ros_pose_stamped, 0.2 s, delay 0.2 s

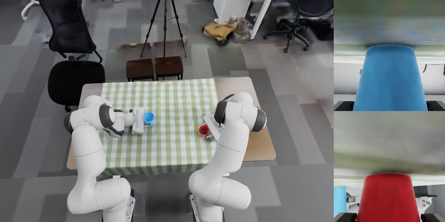R 412 -304 45, -33 91 -26, -94 -34 1, 59. L 515 80 56, 0 -99 -11, 100 0 -1, 64. Camera -95 -43 1261, 49 -1 -87, -4 -100 -2
right_pose: {position: {x: 0.4116, y: -0.3038, z: 0.0445}, orientation: {x: -0.646, y: 0.459, z: 0.502, w: 0.347}}
right_gripper: {position: 0.0587}
left_pose: {position: {x: 0.5146, y: 0.0801, z: 0.0563}, orientation: {x: 0.524, y: 0.532, z: -0.473, w: 0.468}}
left_gripper: {position: 0.0638}

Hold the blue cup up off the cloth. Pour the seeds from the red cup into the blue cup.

right_pose: {position: {x: 0.4149, y: -0.2971, z: 0.0617}, orientation: {x: -0.651, y: 0.454, z: 0.500, w: 0.347}}
right_gripper: {position: 0.0551}
left_pose: {position: {x: 0.5074, y: 0.0724, z: 0.0643}, orientation: {x: 0.532, y: 0.533, z: -0.466, w: 0.465}}
left_gripper: {position: 0.0599}
